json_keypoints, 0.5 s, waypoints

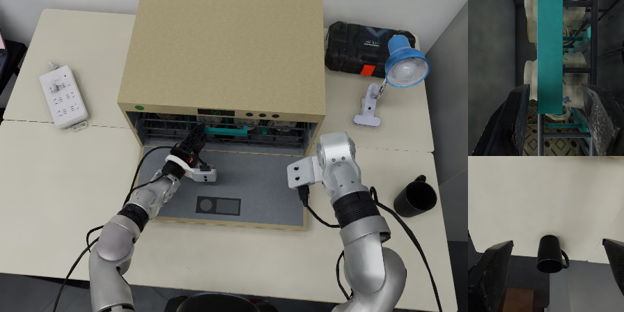R 352 -210 216, 2 -25 -97, 99 15 -2, 74. L 495 86 128, 88 -47 -4, -3 1 -100, 41. Camera 78 -20 958, 40 3 -92, 7 -100 0
{"right": {"points": [349.8, -180.6, 332.0, 305.5, -217.2, 216.7, 398.6, -203.2, 214.9]}, "left": {"points": [388.9, 142.5, 132.0, 493.5, 86.1, 97.3, 495.6, 85.4, 157.8]}}

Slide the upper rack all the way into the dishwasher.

{"right": {"points": [349.7, -180.6, 331.8, 305.5, -217.4, 216.5, 398.4, -203.2, 214.6]}, "left": {"points": [388.6, 144.2, 135.0, 493.9, 87.6, 101.5, 494.6, 87.1, 165.1]}}
